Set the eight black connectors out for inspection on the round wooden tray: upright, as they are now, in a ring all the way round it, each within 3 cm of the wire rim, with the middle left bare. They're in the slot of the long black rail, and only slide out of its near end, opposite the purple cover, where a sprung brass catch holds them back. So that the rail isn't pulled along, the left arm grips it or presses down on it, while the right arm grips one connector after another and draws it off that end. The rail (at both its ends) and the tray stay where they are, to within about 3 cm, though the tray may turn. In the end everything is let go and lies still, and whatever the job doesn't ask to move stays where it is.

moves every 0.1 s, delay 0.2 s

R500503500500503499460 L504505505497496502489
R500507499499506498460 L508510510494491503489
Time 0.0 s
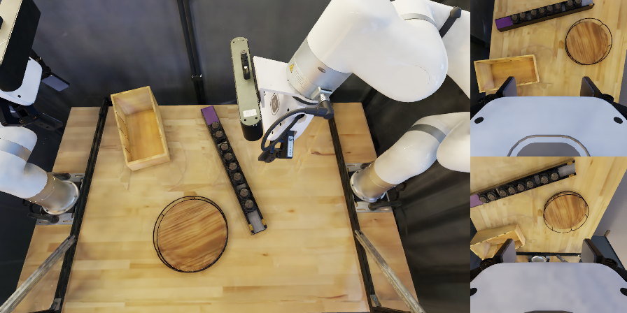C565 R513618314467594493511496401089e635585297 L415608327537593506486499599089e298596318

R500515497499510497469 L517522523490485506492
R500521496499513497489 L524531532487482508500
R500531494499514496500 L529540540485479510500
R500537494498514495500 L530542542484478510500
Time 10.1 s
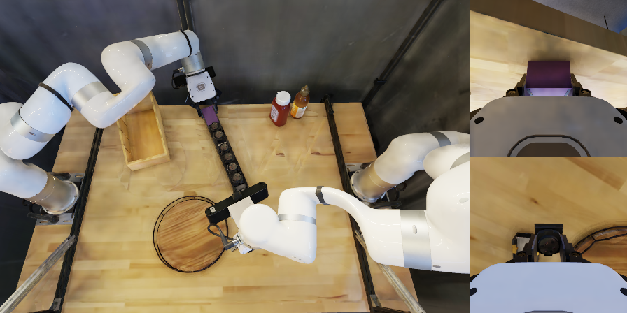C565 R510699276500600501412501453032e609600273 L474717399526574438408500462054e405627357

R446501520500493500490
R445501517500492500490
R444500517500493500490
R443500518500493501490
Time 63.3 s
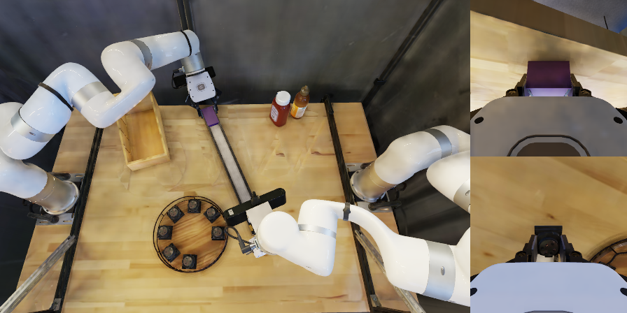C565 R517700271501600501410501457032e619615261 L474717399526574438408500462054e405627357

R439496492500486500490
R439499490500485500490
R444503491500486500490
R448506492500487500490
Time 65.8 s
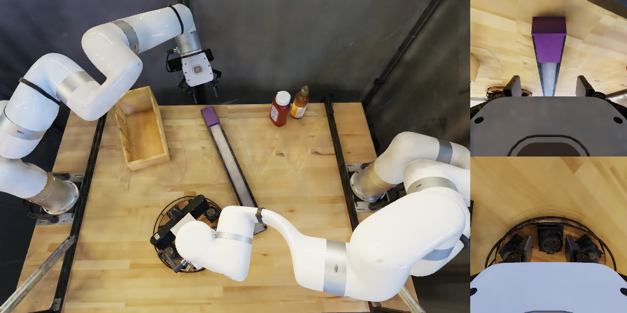C565 R483702268501600501430501429048e591620265 L473693400526574438408500462078e401618355

R552470524
R559480529
R565488531
R565490532
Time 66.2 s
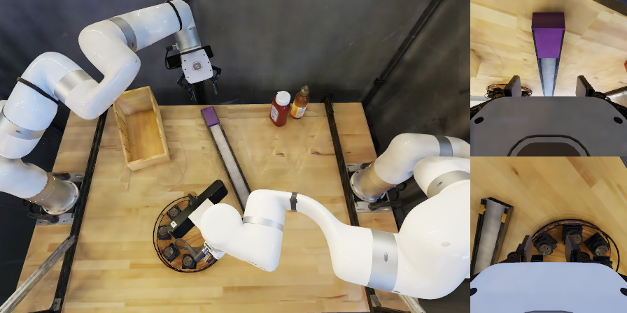C565 R501692275500600501431501428048e606612265 L473692400526575438408500462078e400617355

R562491532
R560491531
R543493523
R527495516
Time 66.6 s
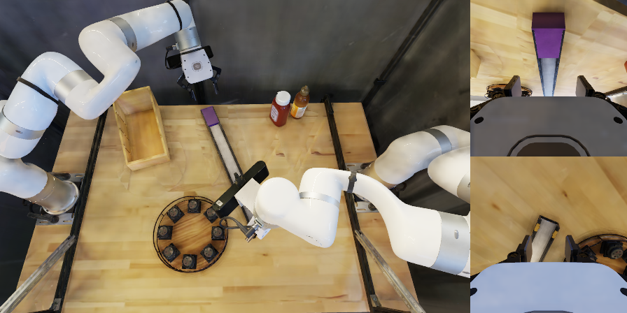C565 R527688287501600501430501428048e628607267 L473692400526575438408500462078e400617355

R512497508
R503499503
hold
hold
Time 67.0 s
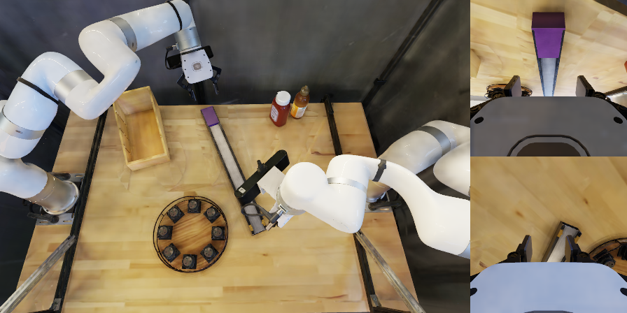C565 R534687291500600500429500429048e637607269 L473692400526574438408500462078e400617355

hold
hold
hold
hold
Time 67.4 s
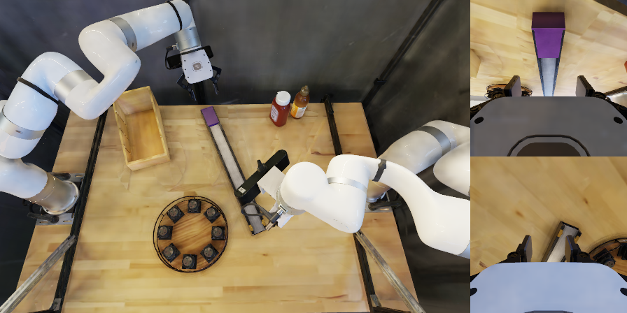C565 R534687291500600500429500429048e637607269 L473692400526574438408500462078e400617355

hold
hold
hold
hold
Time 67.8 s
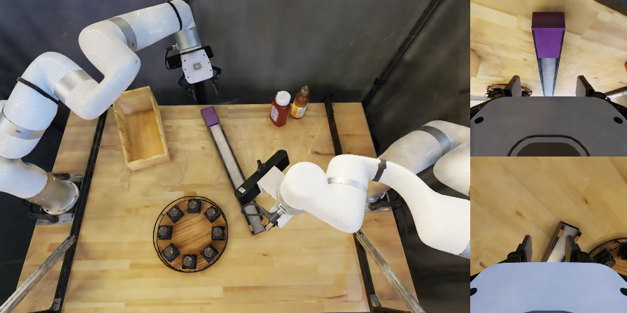C565 R534687291500600500429500429048e637607269 L473692400526574438408500462078e400617355

hold
hold
hold
hold
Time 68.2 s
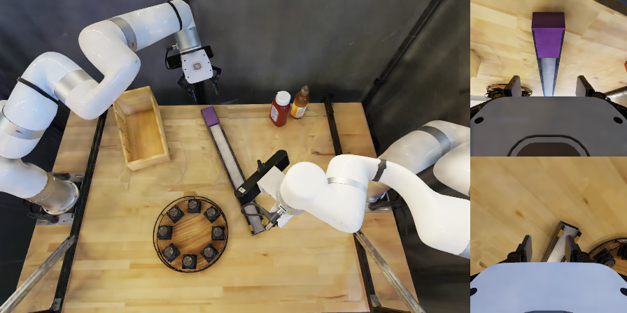C565 R534687291500600500429500429048e637607269 L473692400526574438408500462078e400617355

done
